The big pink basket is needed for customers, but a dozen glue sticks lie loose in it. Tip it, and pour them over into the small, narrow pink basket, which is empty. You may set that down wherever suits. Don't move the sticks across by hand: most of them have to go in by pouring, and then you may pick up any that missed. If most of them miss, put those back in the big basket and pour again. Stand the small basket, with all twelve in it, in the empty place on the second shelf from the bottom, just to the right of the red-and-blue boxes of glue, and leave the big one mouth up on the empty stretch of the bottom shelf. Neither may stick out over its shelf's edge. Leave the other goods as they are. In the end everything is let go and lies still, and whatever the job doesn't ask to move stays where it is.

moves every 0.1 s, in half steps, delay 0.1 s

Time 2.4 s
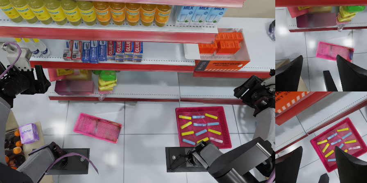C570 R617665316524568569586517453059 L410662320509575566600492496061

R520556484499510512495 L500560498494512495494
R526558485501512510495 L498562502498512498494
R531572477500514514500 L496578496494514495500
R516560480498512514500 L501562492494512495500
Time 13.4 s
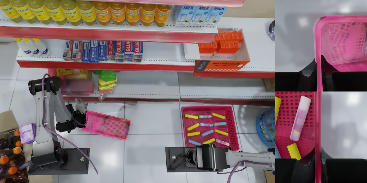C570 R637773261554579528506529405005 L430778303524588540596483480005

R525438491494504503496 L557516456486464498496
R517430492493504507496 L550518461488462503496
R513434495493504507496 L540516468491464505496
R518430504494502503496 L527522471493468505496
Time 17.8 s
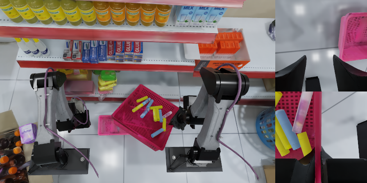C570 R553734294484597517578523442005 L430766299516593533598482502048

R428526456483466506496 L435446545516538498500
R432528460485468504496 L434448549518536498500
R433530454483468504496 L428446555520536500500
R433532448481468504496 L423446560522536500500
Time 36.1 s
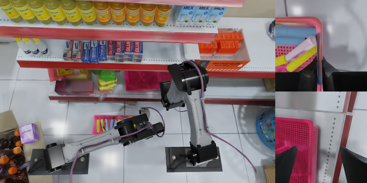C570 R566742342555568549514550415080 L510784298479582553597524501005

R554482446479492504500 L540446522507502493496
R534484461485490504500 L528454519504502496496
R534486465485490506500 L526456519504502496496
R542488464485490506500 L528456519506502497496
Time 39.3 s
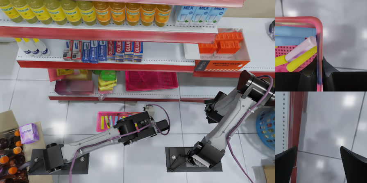C570 R619742314555580523515517403080 L517775302483581556598520501005

R493494505
R492500497
R493502493 L504498500
R495502491 L504498500
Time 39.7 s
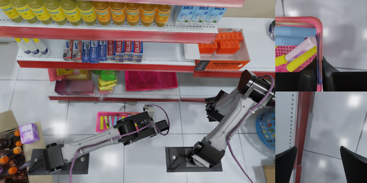C570 R619740317554580527517522404080 L516776301482581556598520501005

R499502494 L504498500
L504498502
L504498502
L504498500
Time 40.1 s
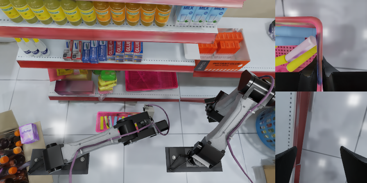C570 R618740316553580527517521404080 L516776301482581556598520501005

L504498500
L504480500
L504460500500502500496
L506416499500508500496
L522368504502514496496
L549328513505518489496
L564362519506516485496
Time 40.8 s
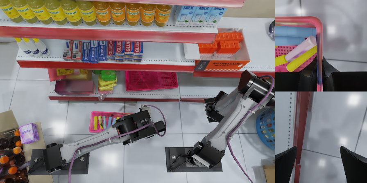C570 R618740316553580527517521404080 L508771298477581554596528499005

L553366512505518487496
L526368497501522492496
L503352486500526500496
L518338484501530494496
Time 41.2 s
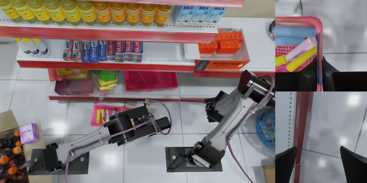C570 R618740316553580527517521404080 L513751301486581557597523493005

L528330481501534492496
L526334469499538494496
L518342460498542496496
L516350447498546496496
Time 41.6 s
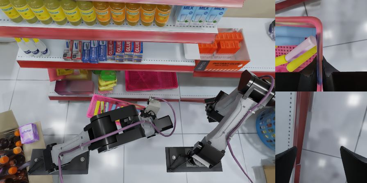C570 R618740316553580527517521404080 L513727298494580559595522479005

L514354441498548496496
L521358436498552496496
L525362432498554496496
L531372433498556496496
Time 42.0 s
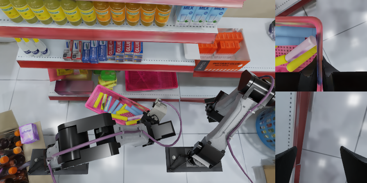C570 R618740316553580527517521404080 L514703289509581558587522456005

L535380433498556496496
L539390440498556496496
L548392445499556494496
L563390457499558488496
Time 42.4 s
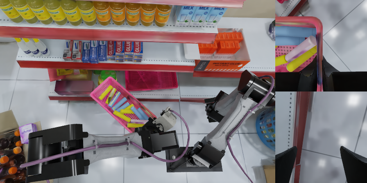C570 R618740316553580527517521404080 L516688279520583553571525434005

L577384462500558484496
L575386472500558486496
L573392478500558486496
L570400489498558486496
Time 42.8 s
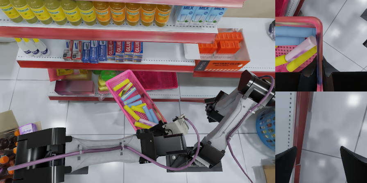C570 R618740316553580527517521404080 L523677275533583544552524418005

L566402499498558486496
L563408517498558484496
L558412537498556484496
L546424557500554484496
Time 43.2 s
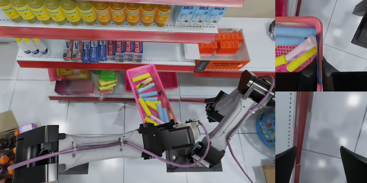C570 R618740316553580527517521404080 L529670275541585534531522407005

L539434569500552484496
L535448550500544484496
L533458552500536486496
L534468558500530486496
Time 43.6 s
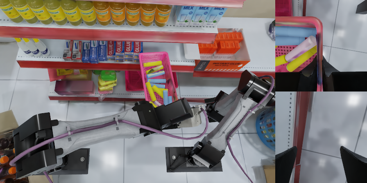C570 R618740316553580527517521404080 L530665288548585524512520403005

L536472556498524486496
L533474570500518486496
L534474574500514484496
L535472566500514482496
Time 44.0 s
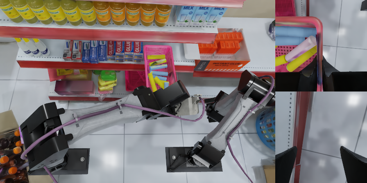C570 R618740316553580527517521404080 L530666299548586519506519402005

L535474570500512482496
L536474574500512482496
L537470562502512482496
L533472566502512482496
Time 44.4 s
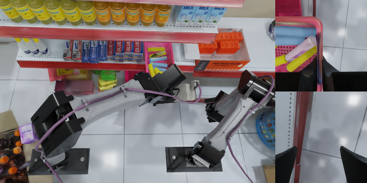C570 R618740316553580527517521404080 L530669311548586519505519402005

L535472566502512482496
L536472558500512482496
L533476552500510482496
L531480544500510484496
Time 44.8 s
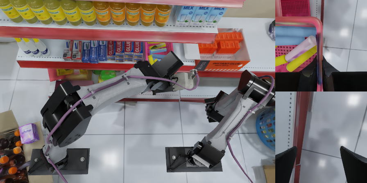C570 R618740316553580527517521404080 L531670322549585520505520402005

L532484540500510484496
L529484533498510484496
L527488525498508486496
L526490521498508486496
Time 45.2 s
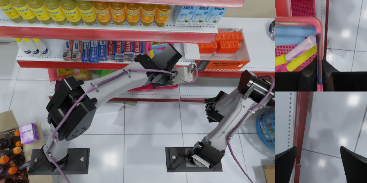C570 R618740316553580527517521404080 L532671328550584520504521402005

L524494517497508488496
L523498515495508487496
L522500517495506487496
L523502515495506487496
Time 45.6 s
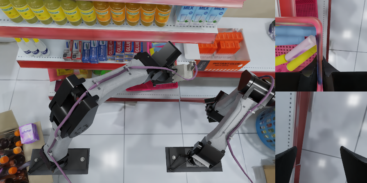C570 R618740316553580527517521404080 L532671331551584520503521402005

L521504512495506489496
L521502508495504489496
L519502506495504489496
L520500504493504489496
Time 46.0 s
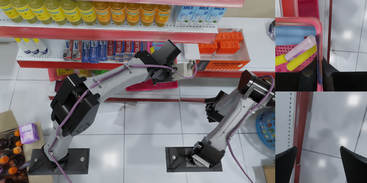C570 R618740316553580527517521404080 L532672332551584520502522402005

L520500504493504489496
L520500502495504489496
L518500500495504489496
L516500500495504489496
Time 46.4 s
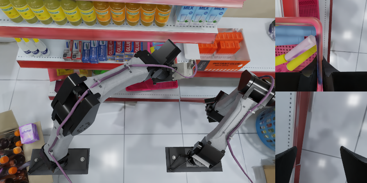C570 R618740316553580527517521404080 L533672333552583520503522402005

L514500498495504491496
L513500495495504493496
L511500495496504496496
L507500493
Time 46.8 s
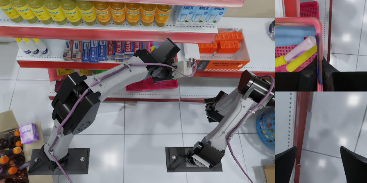C570 R618740316553580527517521404080 L534672334554582518502520402005

L505500492
L505502492
L503502492
L503502494
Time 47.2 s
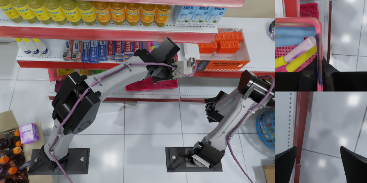C570 R618740316553580527517521404080 L534672334555581518502520402005

L500502496
hold
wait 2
L498500498500500500520
L498498498500500502520
